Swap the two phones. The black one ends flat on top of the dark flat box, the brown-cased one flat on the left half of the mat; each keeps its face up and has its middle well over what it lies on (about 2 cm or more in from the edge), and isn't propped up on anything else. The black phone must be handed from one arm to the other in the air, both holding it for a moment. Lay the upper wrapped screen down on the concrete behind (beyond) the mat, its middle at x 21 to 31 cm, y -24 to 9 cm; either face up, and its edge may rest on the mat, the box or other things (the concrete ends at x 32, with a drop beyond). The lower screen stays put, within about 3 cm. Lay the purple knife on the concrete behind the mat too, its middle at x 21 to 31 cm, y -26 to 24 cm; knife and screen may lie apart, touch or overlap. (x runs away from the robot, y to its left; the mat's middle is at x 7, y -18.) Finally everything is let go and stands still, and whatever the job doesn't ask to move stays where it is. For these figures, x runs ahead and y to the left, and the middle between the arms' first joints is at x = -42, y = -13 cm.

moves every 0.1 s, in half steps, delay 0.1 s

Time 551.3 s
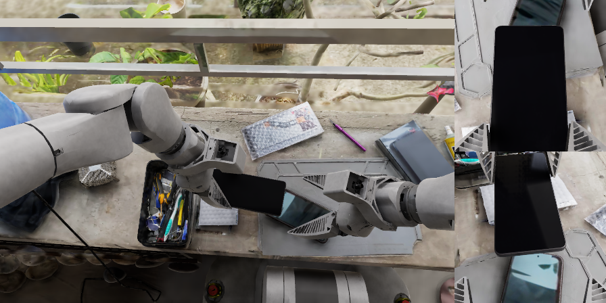C568 R523694291443580518533502594108e626627215 L489692300532594492478499403073e442550246

R495480510502494500500
R494484506502494500500
R495482508502492500500
R494482506502492500500
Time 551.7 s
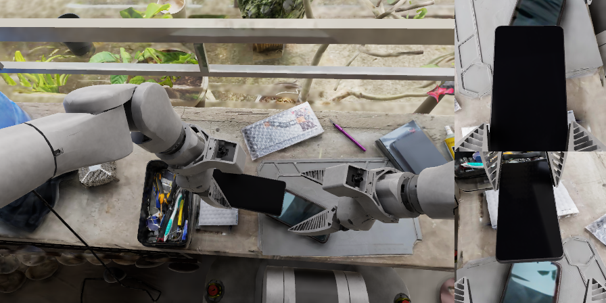C568 R522691292443580515528502596108e626625218 L489692300532594492478499403073e442550246

R495482508502494502500
R494484506500494502500
R496488506
R496490506
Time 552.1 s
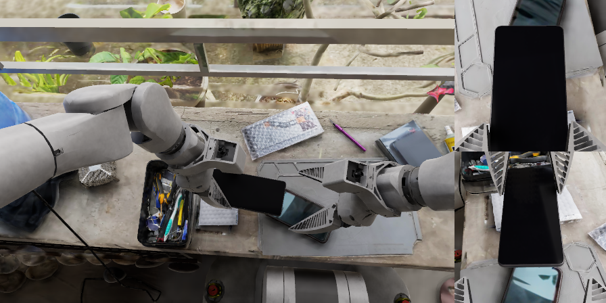C568 R522689292442580513524502597108e626623220 L489692300532594492478499403073e442550246

R498494504
R498496502
R498496502
R498496502
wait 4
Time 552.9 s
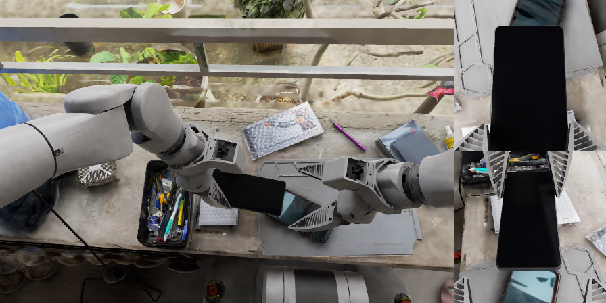C568 R521688293442580513524502597108e625622221 L489692300532594492478499403073e442550246

R490508503 L520500496
R478516506 L537500491
R472522506 L553500488
R470524504 L555500488
R476520504 L543500490
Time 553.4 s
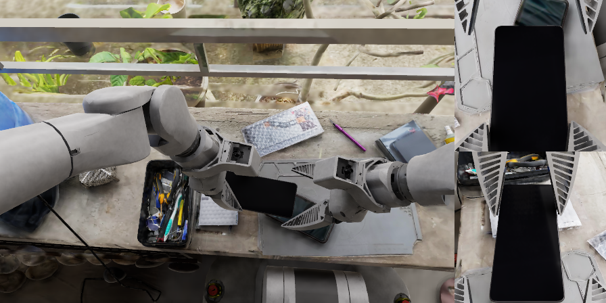C568 R518691294442580513524501597108e623624222 L496692298532594492478499403073e444549247

R482514501 L527502492
R492508501500502500460 L514500497
R498506498500502500460 L508500497
R500504498500500500477 Le494506500
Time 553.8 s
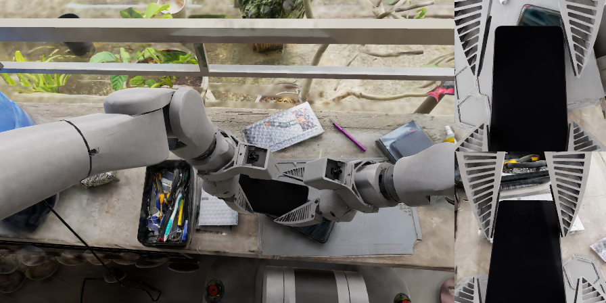C568 R515693295441580513524501597083e620625223 L500692297532594492477499403073e447549247

R502502500500500500493 L504500500
R502502500500500500493
R500502500500500500493
hold
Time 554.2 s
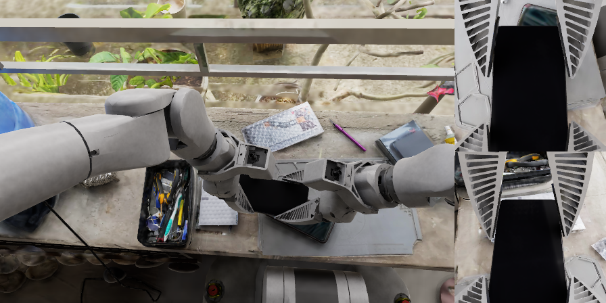C568 R515693295441580513524501597075e620625223 L500692297532595492477499403073e446549247

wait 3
L502498500500500498535
L502498500500500498535
L498500502500500500524
L496500502500500502505
